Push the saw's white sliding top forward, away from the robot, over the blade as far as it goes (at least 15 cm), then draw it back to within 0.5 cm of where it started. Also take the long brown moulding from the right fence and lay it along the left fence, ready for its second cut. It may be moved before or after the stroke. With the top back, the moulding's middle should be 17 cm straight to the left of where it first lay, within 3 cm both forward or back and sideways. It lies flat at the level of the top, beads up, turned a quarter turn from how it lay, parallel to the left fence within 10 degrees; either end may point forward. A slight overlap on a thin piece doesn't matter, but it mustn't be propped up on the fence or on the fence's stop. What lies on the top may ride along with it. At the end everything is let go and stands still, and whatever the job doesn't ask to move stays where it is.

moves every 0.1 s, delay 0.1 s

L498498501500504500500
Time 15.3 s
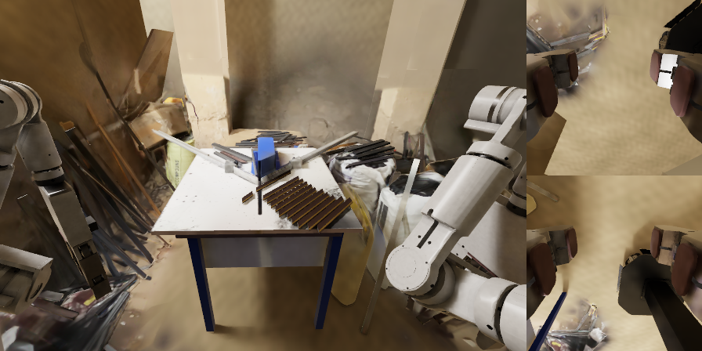C528 R609632329501600496504496400101e566589322 L387632351502600493575493435102e359588322 E500528

L496496502501507500500
L492490505501515500500e477479495
L488485507502523500500e472471494
L480480510503529500500
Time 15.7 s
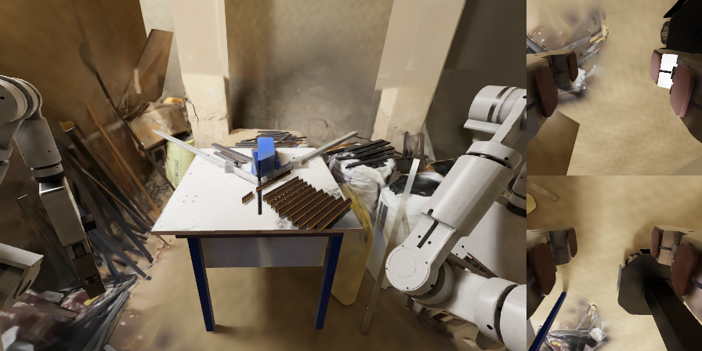C528 R609632329501600496504496400101e566589322 L384628352501600493557494418102e354583321 E500528

L479477511502535500500
L480475512503537499500
L482475512503537499500e485472494
L483479510503530500500e487476495
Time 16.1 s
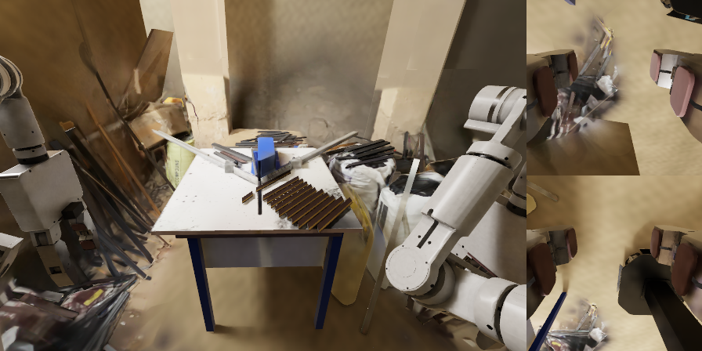C528 R609632329501600496504496400101e566589322 L376618357500600497502497400102e349572320 E500528

L485482508502525500500
L491488506501517499500
L494493504501509500500
L496498502501504500500
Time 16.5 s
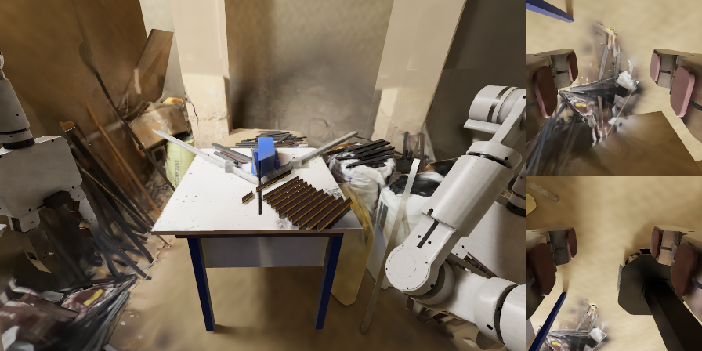C528 R609632329501600496504496400101e566589322 L373613359500600499475499403102e346566319 E500528

hold
hold
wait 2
R500493500e500493500 L499493500e500493500
R500486500e500486500 L500486499e501486500
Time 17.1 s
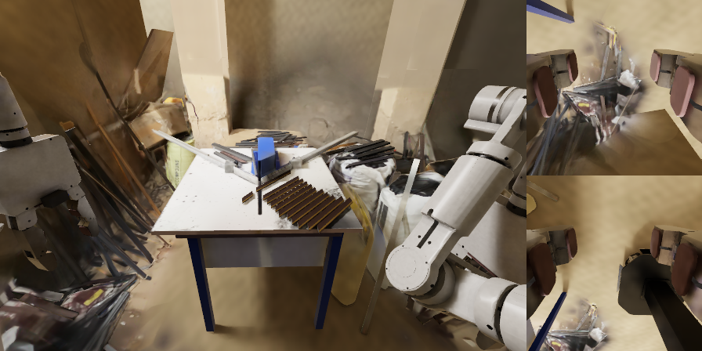C528 R610631329501600496503496400101e566587322 L372612360500600499474499403102e346564318 E500528

R500483501e500483499 L500483500e501483500
R500482500e500482499 L500482500e500481500
R500484500e501484498 L501483501e498480499
R500482500e501482498 L499482500e499480500
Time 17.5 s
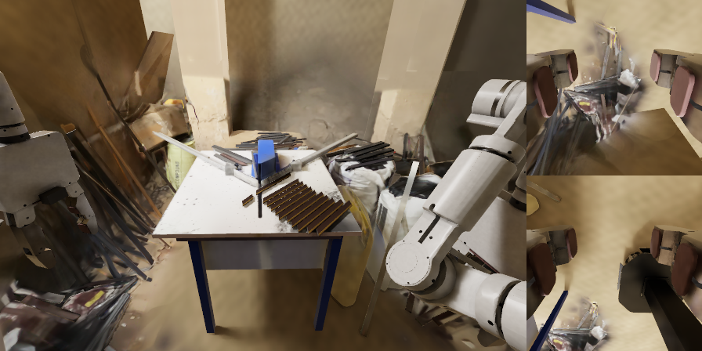C528 R613625328501600496504496400101e570582321 L376605358500600500475500403102e350559316 E500528

R500482500e500482499 L500483500e500482500
R500482500e500482499 L500483500e500482500
R500483500e500483498 L499483500e500482500
R500482500e500482498 L500482500e501481500
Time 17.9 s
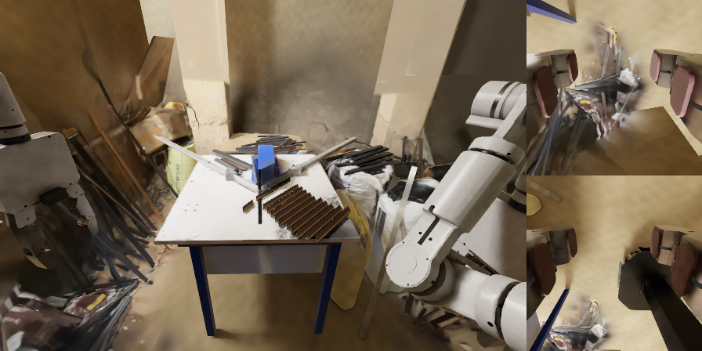C528 R613626327501600496504496400101e569583320 L375606356500600500475500403102e349560314 E500528

R500482500e500482499 L500481500e501481500
R500483500e501483498 L500483500e499482500
R500482500e501482498 L500482500e500481500
R500482500e500482499 L500483500e500482500
